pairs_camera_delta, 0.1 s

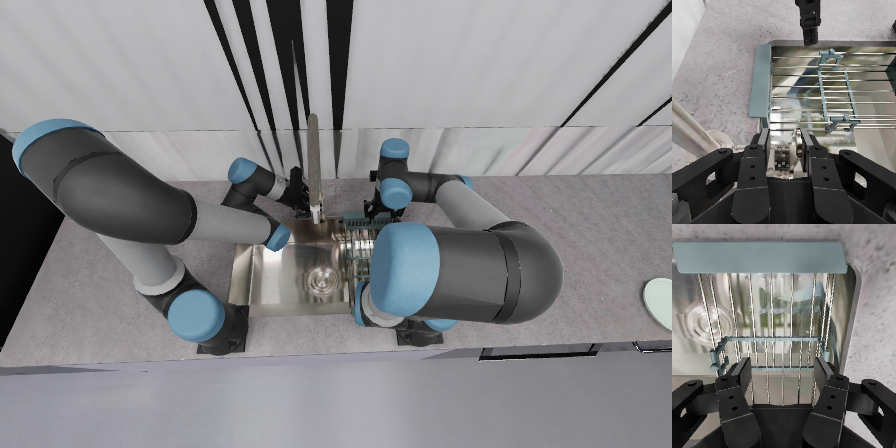R 155 -10 975, -1 66 75, 100 -3 3, 57. L -65 -54 964, 69 32 65, 3 88 -47, 25. Camera 944, 2 -49 -87

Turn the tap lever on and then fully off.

R: position x=+0 y=+0 z=+0 | L: position x=-1 y=-3 z=+1 rotation rx=-1.0 ry=+0.1 rz=-0.1 grip=-1
